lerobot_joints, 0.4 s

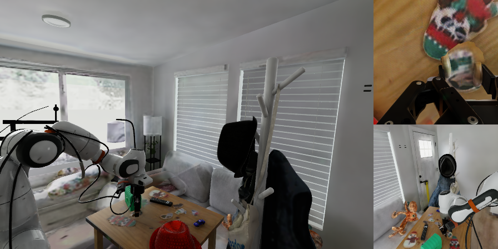R joints 2 -9 9 -136 1 126 42, 459 85 43, -4 0 -100, 51 86 -2, 50. Camera -38 -744 647, 72 69 -12, 69 -72 3
{"j1.pos": 2.3, "j2.pos": -8.9, "j3.pos": 9.1, "j4.pos": -136.2, "j5.pos": 0.9, "j6.pos": 126.3, "j7.pos": 41.6, "grip.pos": 56}

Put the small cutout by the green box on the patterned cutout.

{"j1.pos": 5.9, "j2.pos": -18.9, "j3.pos": 12.2, "j4.pos": -146.6, "j5.pos": 3.6, "j6.pos": 128.9, "j7.pos": 43.1, "grip.pos": 45}
